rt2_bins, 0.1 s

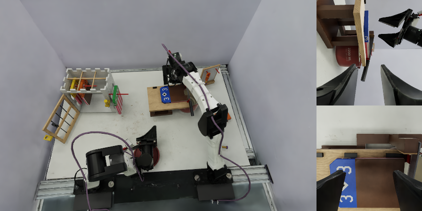R 501 -144 197, 58 4 -81, 5 -100 -2, 74. L 237 -12 144, 100 -1 0, 0 0 100, 34. Camera -99 -21 995, 49 -3 -87, -7 -100 -1

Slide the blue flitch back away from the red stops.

0 129 131 127 128 128 129 39 128 128 128 128 128 128 156
